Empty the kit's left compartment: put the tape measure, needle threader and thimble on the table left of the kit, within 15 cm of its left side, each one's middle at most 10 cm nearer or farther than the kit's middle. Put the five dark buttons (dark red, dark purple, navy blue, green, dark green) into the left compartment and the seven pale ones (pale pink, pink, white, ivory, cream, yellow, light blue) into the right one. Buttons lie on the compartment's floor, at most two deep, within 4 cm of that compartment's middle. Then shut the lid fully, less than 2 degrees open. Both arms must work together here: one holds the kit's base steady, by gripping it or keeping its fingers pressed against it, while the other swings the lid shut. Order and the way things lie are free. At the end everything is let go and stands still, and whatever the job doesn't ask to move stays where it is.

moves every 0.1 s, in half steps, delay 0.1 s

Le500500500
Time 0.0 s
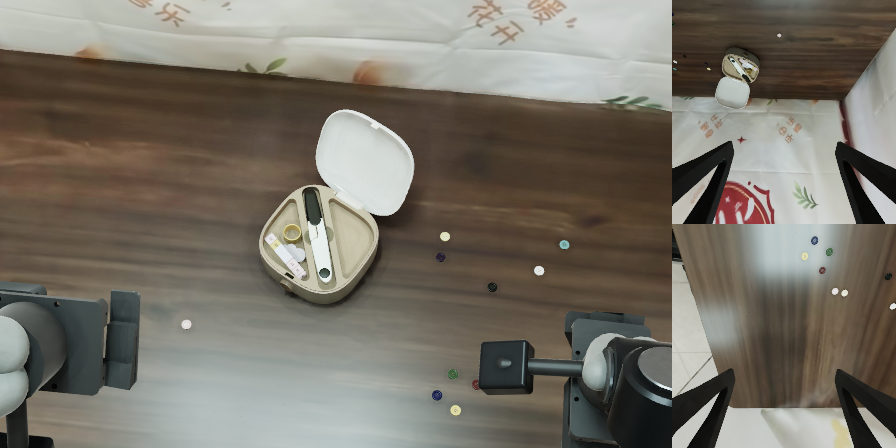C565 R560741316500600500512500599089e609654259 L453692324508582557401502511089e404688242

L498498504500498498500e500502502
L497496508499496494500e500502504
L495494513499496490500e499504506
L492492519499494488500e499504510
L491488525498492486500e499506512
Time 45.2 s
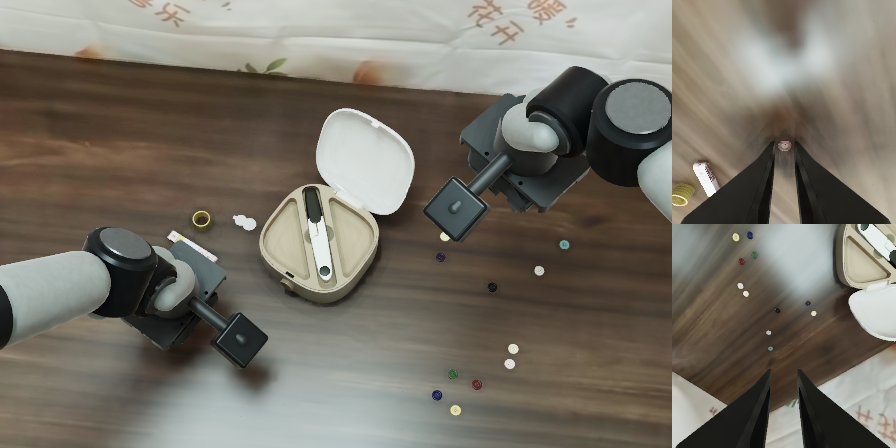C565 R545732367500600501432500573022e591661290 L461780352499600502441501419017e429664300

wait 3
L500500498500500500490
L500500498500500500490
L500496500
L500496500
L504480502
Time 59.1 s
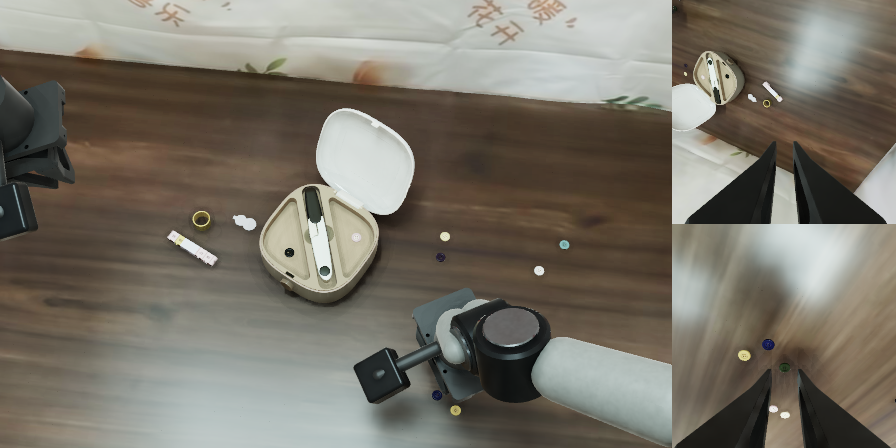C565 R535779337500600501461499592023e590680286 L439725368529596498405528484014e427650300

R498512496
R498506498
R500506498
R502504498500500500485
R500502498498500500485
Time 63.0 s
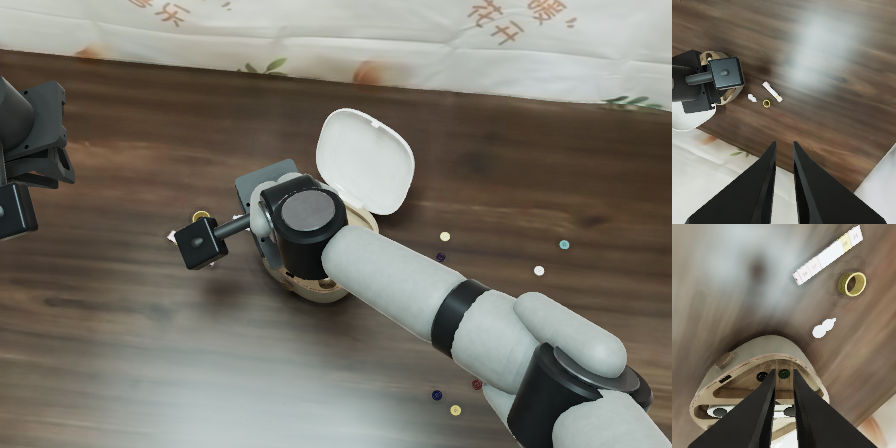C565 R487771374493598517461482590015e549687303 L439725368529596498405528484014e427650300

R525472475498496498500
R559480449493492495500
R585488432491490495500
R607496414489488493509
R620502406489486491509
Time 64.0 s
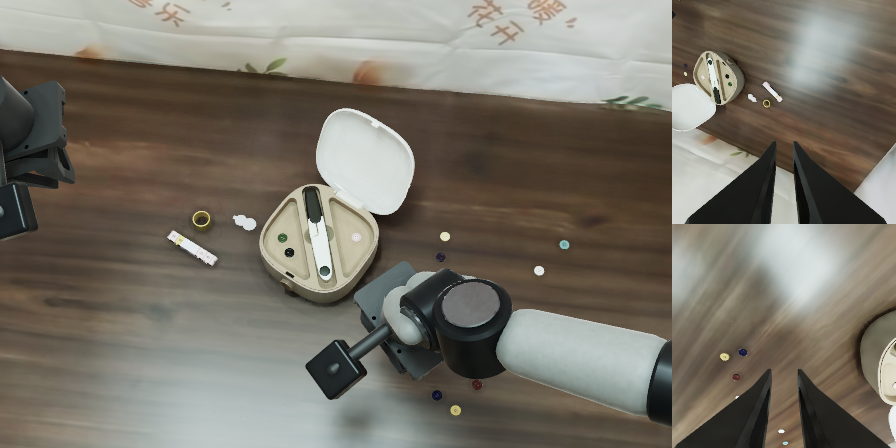C565 R527769335499600502440498580023e587675290 L439725368529596498405528484014e427650300

R544536457496494496500
R518532482
R505530489
R503522494
R495510494
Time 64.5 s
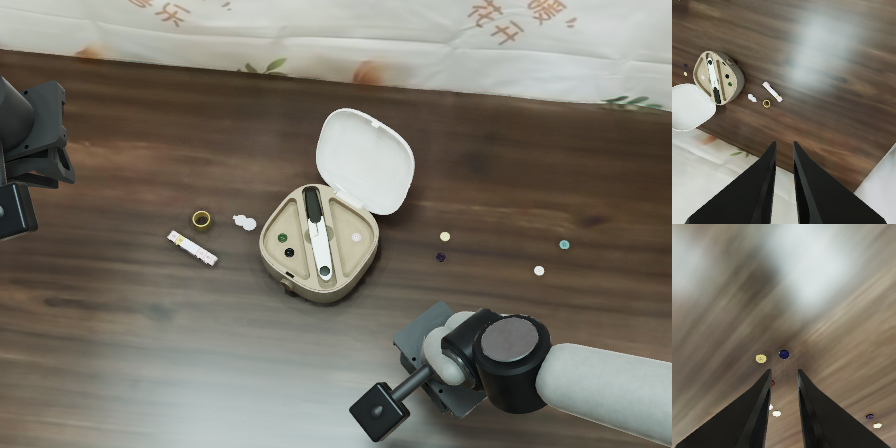C565 R531775332500600501439499579023e591674287 L439725368529596498405528484014e427650300

R492502497
R496502496
R498502496
R498502496
hold
hold
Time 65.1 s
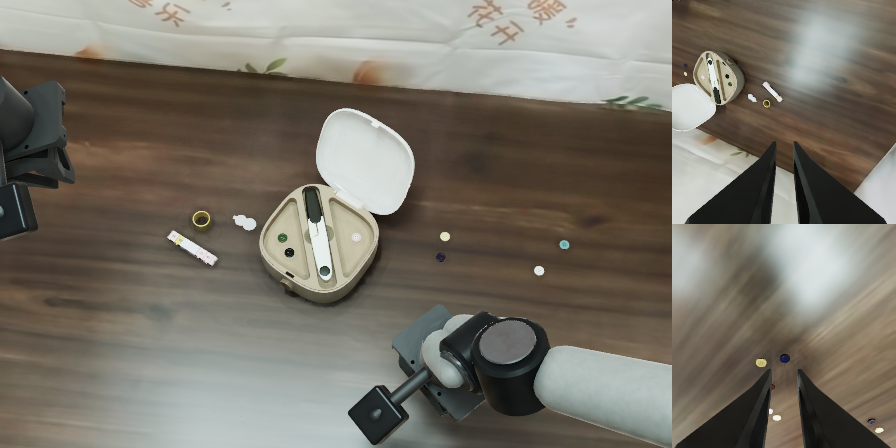C565 R531775332500600501439499579023e590675287 L439725368529596498405528484014e427650300

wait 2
R498508500
R498516500
R498524498
R500526498
R500520498
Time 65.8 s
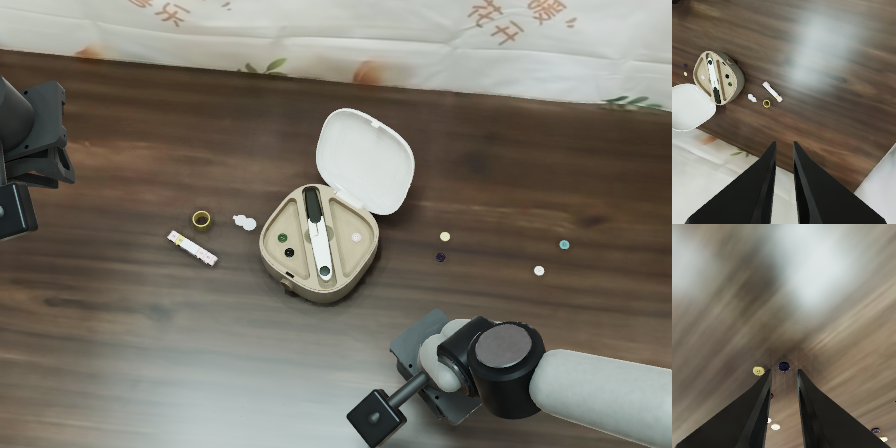C565 R530779332500600501439499579023e590677287 L439725368529596498405528484014e427650300

R500512498
R498506500
R500506500
R502504500500500502485
R500502500500500502485
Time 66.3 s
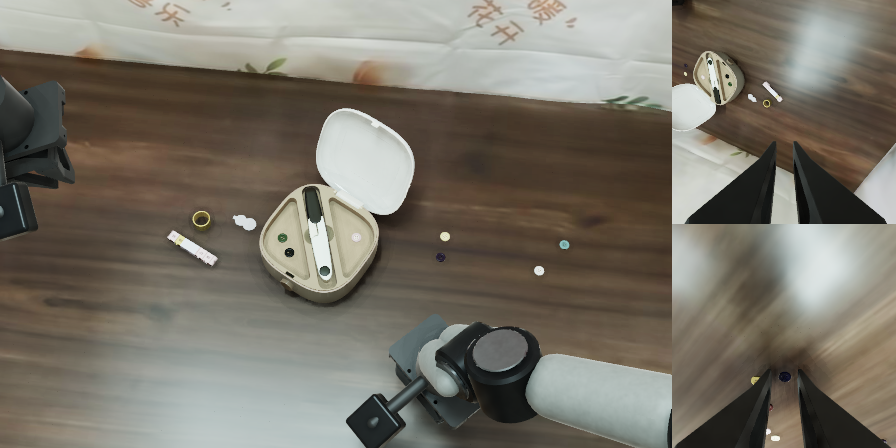C565 R531781331500600500438500579013e589679287 L439725368529596498405528484014e427650300

R500494500502500502492
R500500500500500500500
R500500500
hold
hold
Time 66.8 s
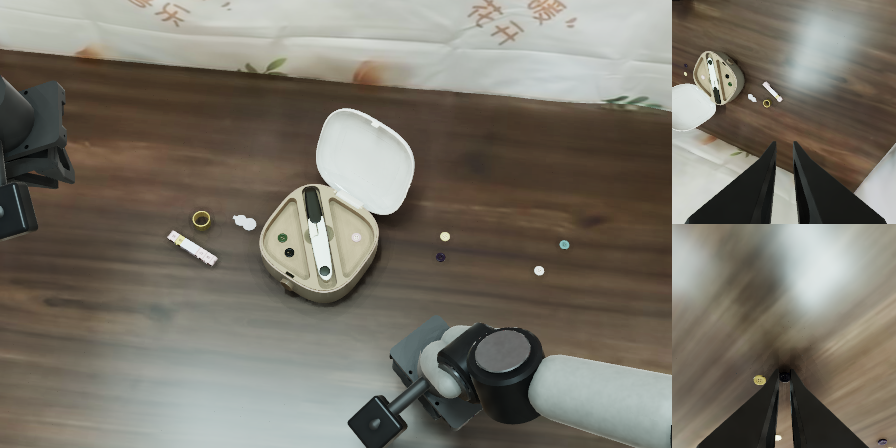C565 R530780331500600501438499578009e589678287 L439725368529596498405528484014e427650300

hold
hold
hold
hold
R500492500
R500484500
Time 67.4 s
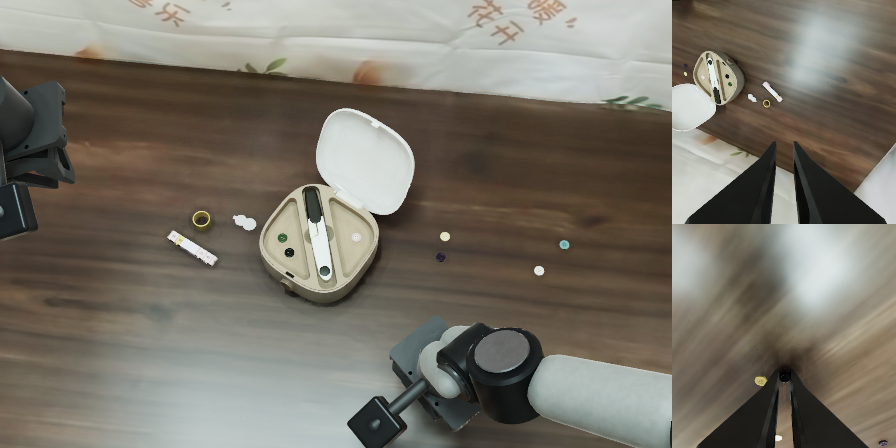C565 R530780331500600500438500578009e589678287 L439725368529596498405528484014e427650300

R490466515502502502500
R475452527504504504500
R450446558507510505500
R428446576509514505500
R402452593511514509500
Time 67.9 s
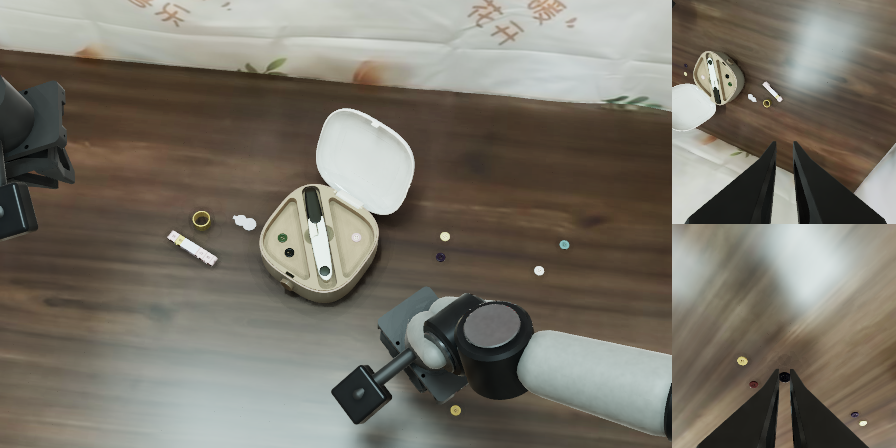C565 R522770341498600504443496582009e584677291 L439725368529596498405528484014e427650300

R396462598511516509500
R397482602509518507500
R392502594509516507500
R400510581509514507500
R409510570509512507500
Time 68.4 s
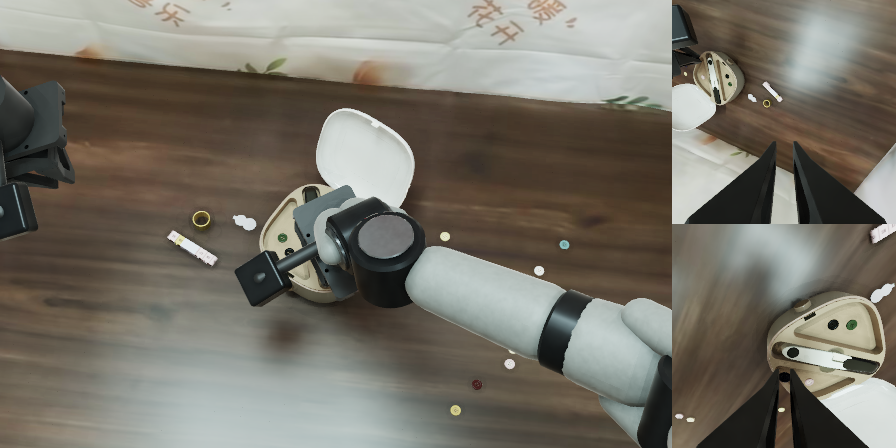C565 R499766366495599513457486589009e564683301 L439725368529596498405528484014e427650300

R437506547507508505500
R457502527
R479500512
R497500506
R500500502
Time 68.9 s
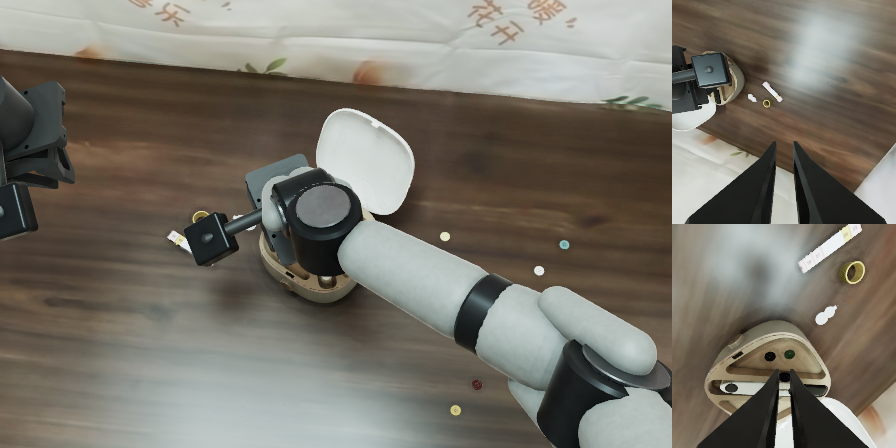C565 R491767373493598516461483590009e551686304 L439725368529596498405528484014e427650300

hold
R497504510
R494506519
R490510523
R486514520
R489516511
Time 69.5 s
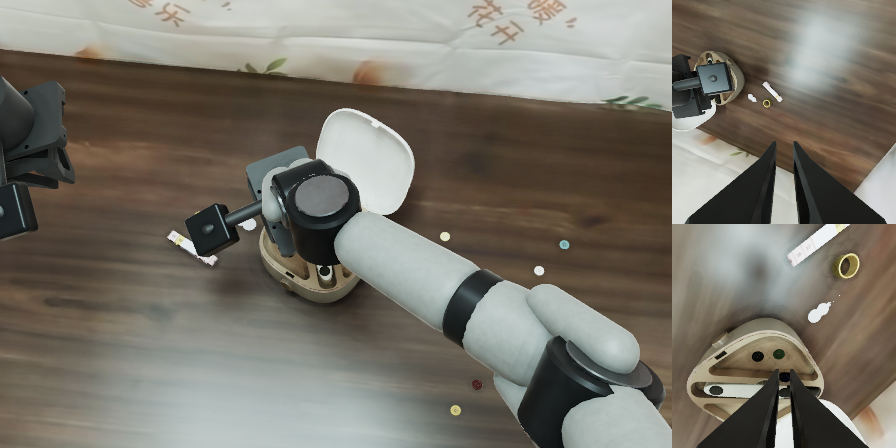C565 R490769377494598516461483591009e547686304 L439725368529596498405528484014e427650300

R492514503
R496508500
hold
R498500502502500500507
R498500502502500500507
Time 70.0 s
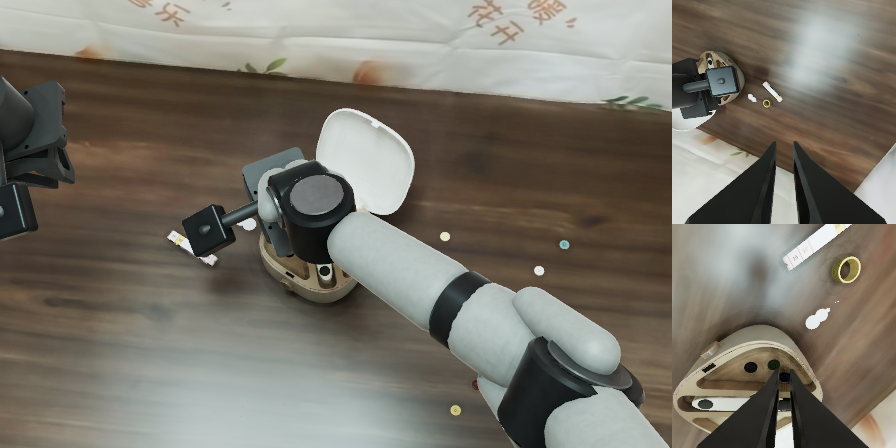C565 R489771377493598516461482590010e545687304 L439725368529596498405528484014e427650300

R500494500500500500505
R502490500
R515480490
R528472479
R564478461496502496500
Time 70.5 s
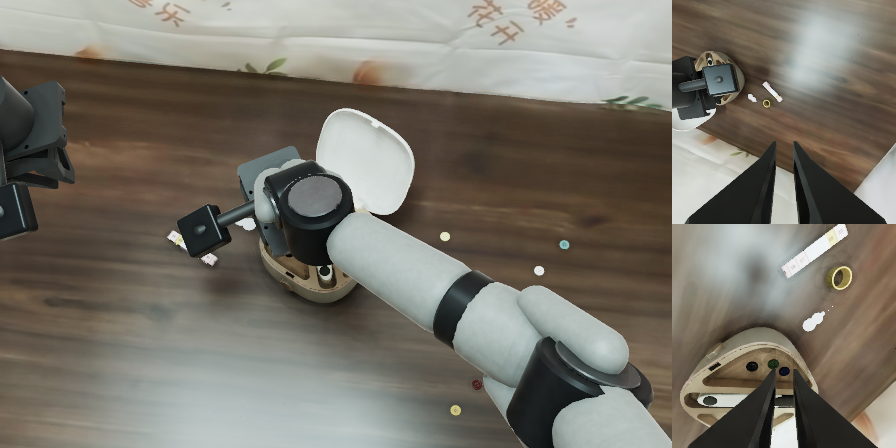C565 R489767375491598517460481590015e551686303 L439725368529596498405528484014e427650300

R591486446491504495500
R615496427489504493514
R626502420491502491514
R631504411489502491508
R633502411489504493500
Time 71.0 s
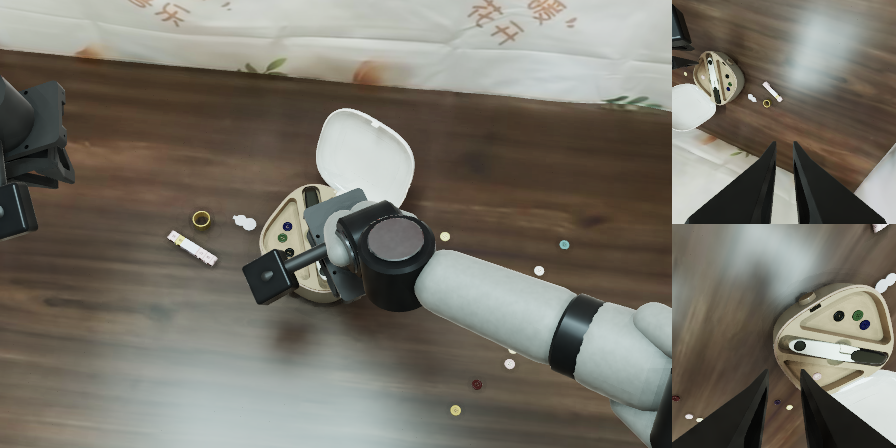C565 R512766356495599509459490591028e574681297 L439725368529596498405528484014e427650300

R628502416491504495500
R622504418491504493500
R603516428491502495500
R584524440494502497500
R552534460
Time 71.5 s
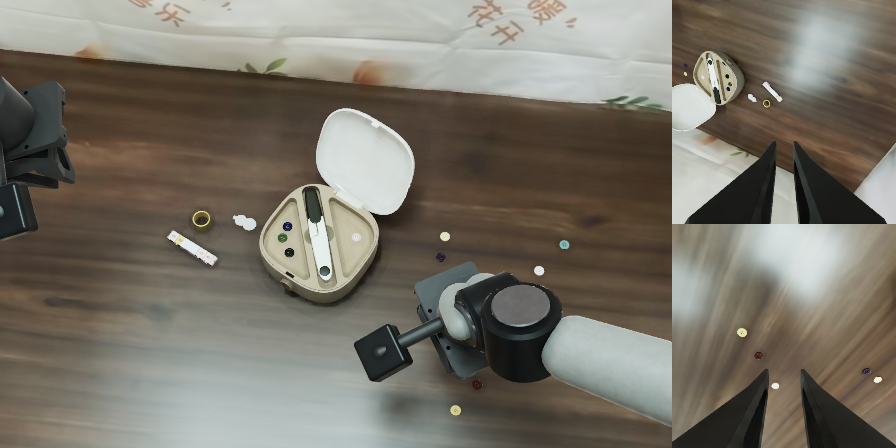C565 R538768339500600503460497592028e593674286 L439725368529596498405528484014e427650300

R529540471
R508532485
R508524495
R504512500
R498504498
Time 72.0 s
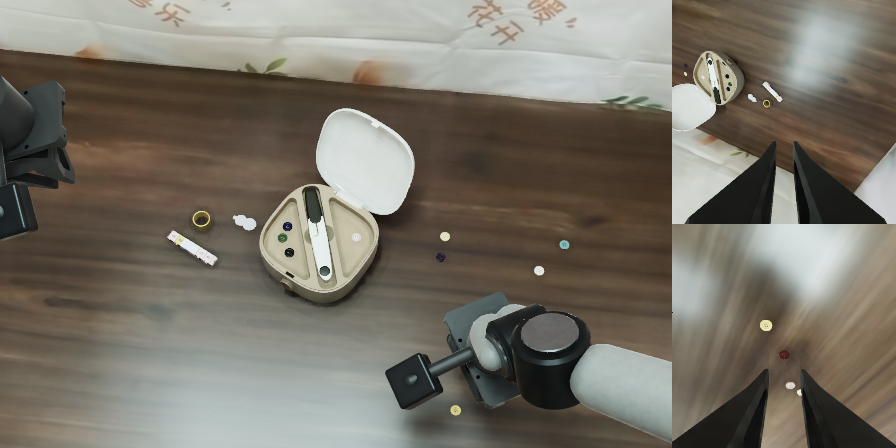C565 R542775335500600502462499592028e595675283 L439725368529596498405528484014e427650300

R496500498
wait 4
R496508498
R496516496498498500500
R498526496
R502530496
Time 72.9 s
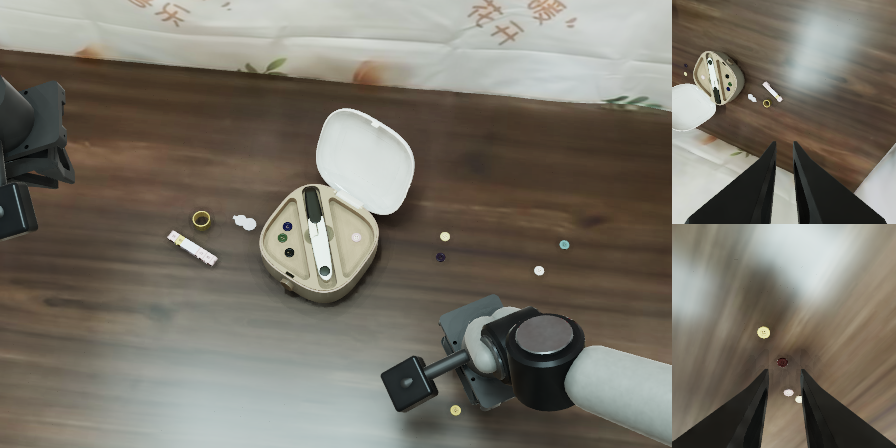C565 R541777335500600501460499592028e594677283 L439725368529596498405528484014e427650300

R500522498
R498512498
R500506500
R502506500
R502504500500502498480
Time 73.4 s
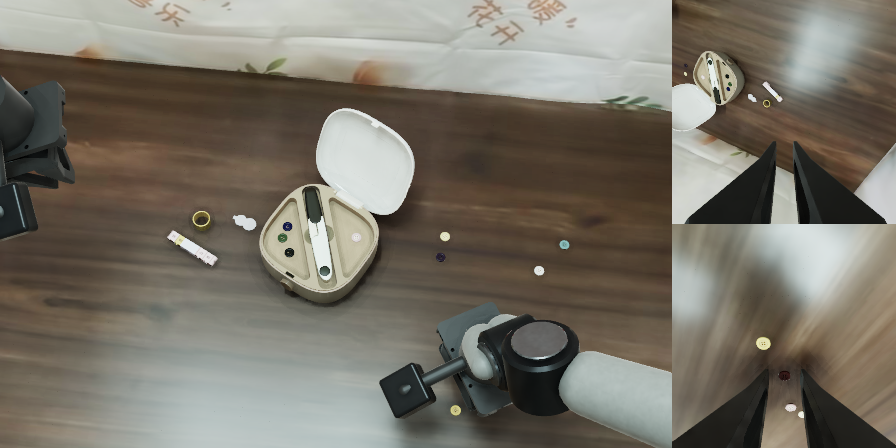C565 R541780334500600501460499592028e593679283 L439725368529596498405528484014e427650300

R502502500500502500480
R502500500500500500491
hold
R504488500
R502476502
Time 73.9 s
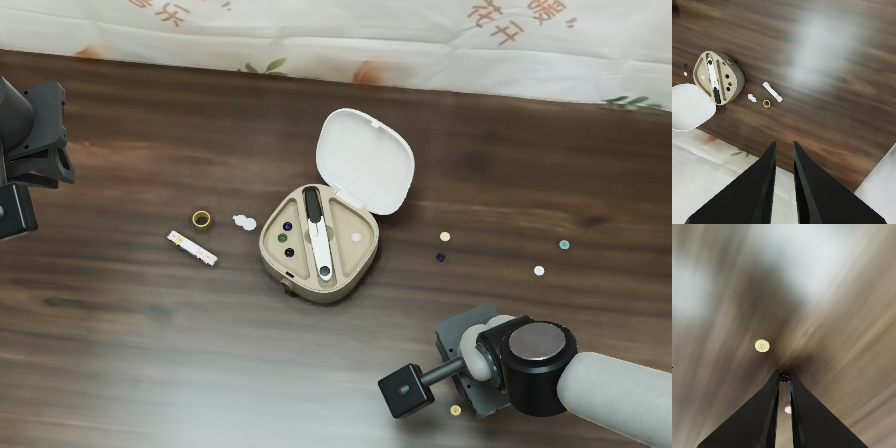C565 R540780334500600501460499592009e593679284 L439725368529596498405528484014e427650300

R484460516
R467450530502502500500
R433444554506500503500
R405442569509498505500
R388454581509498505500
